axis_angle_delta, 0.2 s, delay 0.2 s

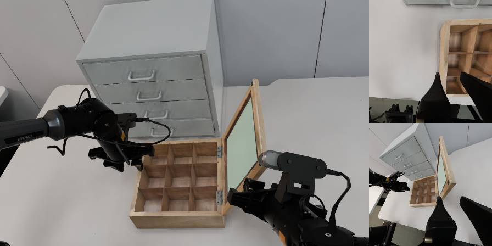R 164 -199 264, 74 34 -58, 7 -90 -43, 44. L 284 126 135, 9 2 -100, 8 -100 -1, 44. Camera -123 -197 779, 63 23 -74, 14 -97 -18

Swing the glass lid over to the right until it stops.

right position: 0.3 -0.5 0.1; rotation: -0.03 -0.35 -0.94 1.8; gripper: 4.5
left position: 0.0 -0.2 0.3; rotation: -0.86 -0.36 -0.36 0.3; gripper: 4.5
